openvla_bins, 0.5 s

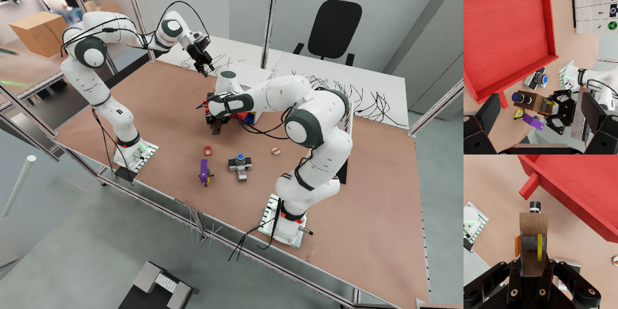R -91 -161 1132, -22 52 82, 96 -6 29, 49. L -125 -469 1143, 57 77 29, 52 -7 -85, 88. Camera 1069, 0 -59 -81

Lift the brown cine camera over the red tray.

155 101 105 132 115 131 27 150 159 108 107 138 111 255
